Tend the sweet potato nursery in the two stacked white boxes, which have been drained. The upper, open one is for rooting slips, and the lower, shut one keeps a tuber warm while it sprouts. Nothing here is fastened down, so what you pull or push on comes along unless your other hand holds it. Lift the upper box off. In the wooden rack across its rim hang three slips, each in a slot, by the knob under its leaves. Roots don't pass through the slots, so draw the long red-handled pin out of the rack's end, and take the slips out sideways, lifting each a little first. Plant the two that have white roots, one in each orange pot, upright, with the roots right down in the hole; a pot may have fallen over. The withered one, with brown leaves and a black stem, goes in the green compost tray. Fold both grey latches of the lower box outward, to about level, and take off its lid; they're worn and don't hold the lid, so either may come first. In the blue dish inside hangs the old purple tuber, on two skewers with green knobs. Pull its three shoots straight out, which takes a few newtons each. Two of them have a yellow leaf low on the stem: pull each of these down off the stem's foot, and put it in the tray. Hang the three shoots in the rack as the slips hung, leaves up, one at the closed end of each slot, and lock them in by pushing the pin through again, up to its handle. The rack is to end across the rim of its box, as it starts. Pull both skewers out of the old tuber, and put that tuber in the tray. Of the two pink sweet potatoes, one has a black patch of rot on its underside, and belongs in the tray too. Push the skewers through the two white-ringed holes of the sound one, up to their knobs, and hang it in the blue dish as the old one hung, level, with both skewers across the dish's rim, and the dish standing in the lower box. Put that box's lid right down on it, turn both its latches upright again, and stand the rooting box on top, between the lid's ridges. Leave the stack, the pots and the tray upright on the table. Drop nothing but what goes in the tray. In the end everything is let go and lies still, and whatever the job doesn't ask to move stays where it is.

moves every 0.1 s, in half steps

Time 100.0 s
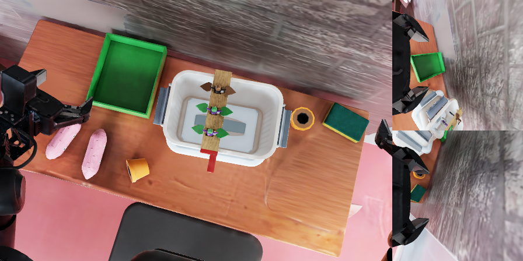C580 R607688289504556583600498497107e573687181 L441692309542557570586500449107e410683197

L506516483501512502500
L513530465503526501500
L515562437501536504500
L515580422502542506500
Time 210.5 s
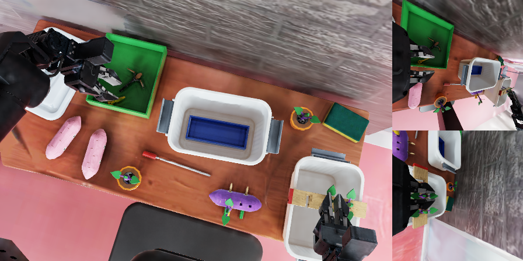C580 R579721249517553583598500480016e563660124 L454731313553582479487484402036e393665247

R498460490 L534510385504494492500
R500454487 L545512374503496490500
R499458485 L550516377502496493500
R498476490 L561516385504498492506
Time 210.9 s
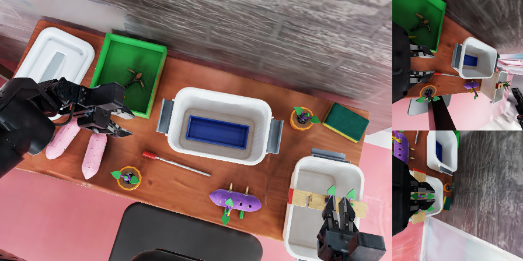C580 R578713247517553583598500480018e563656121 L464733291558580485491488401037e386666232

R500492496 L572516390503500490506
L579518393502500489508
L585520396502502489505
L587522395503502490507
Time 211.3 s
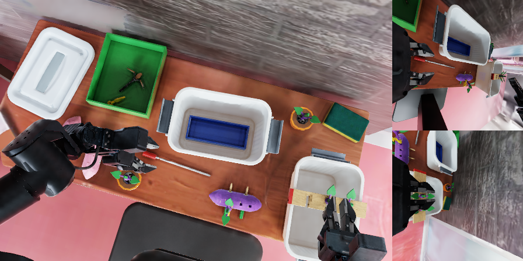C580 R578712247517553583598500480018e563656120 L477736274563577488490492401044e387669222

L587520397503502490505
L590518400502502489506
L591518406502504489500
L601516428502508489500
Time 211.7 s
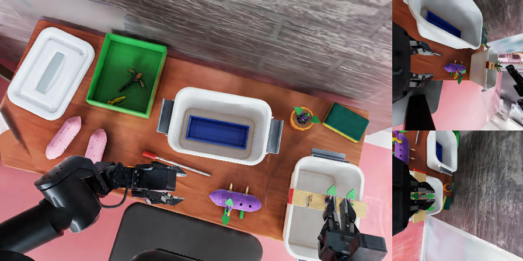C580 R578712247517553583598500480018e563656120 L497741254568572490489497401051e394675213

L611516450503510490500
L593510480504510492500
L573506494502510493500
L538504505503506497500
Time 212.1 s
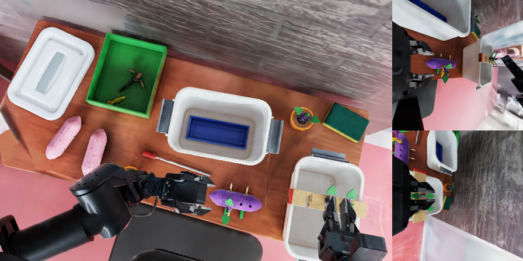C580 R579712247517553583598500480018e563656120 L512743250571569487483499401052e403682215

L516500503
hold
Le505502492
Le505502492
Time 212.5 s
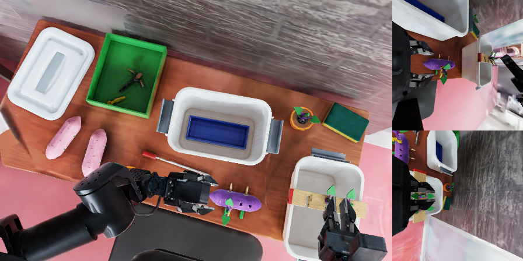C580 R579712247517553583598500480018e563656120 L513743250571569487482500402052e405683215

hold
hold
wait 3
L509526501
L520550501500504500500
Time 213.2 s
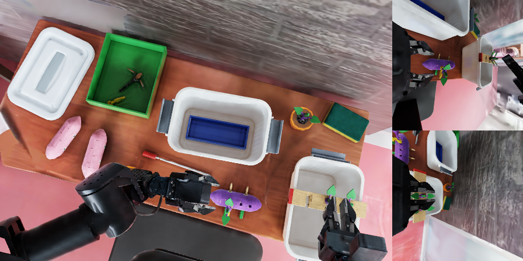C580 R579712247517553583598500480018e563656120 L515747250571569486481500402052e407684214

L523556498
L523548500
L525542497
L525540497
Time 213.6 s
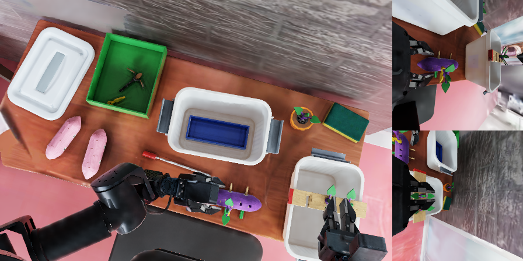C580 R579712247517553583598500480018e563656120 L519756249571569486480500402052e412686216

L516522498500502500460
L506506498500502500460
L503498501502502499460
L503498501502500499460
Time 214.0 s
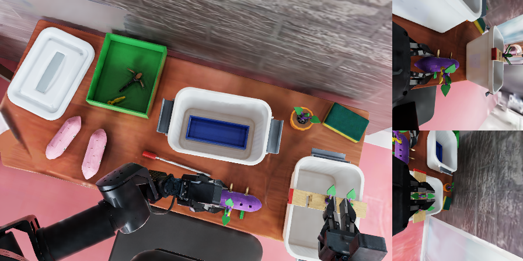C580 R579712247517553583598500480018e563656120 L520758249571569485480500402043e414687216

L503498501499500498460
L500466500
L500432500
L503418503
